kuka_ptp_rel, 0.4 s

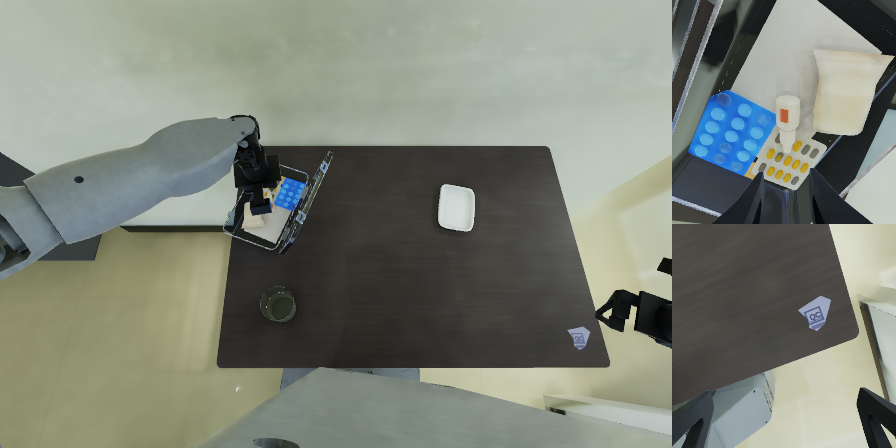R joints 59 -65 -29 127 -122 -47 -59, 279 -448 205, 9 -2 -100, -25 -97 0, 89. L joints 42 56 -73 -93 -42 -31 64, 513 292 94, 1 0 -100, -31 95 0, 28. Torso joints -186. Base. Head 8 69. Camera 153 67 826, 37 5 -93, 13 -99 0

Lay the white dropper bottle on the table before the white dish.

L: PTP_REL {A1 -2.10, A2 -1.43, A3 -1.60, A4 2.29, A5 -3.38, A6 -0.19, A7 -3.58}
L: GRIP(29.7)
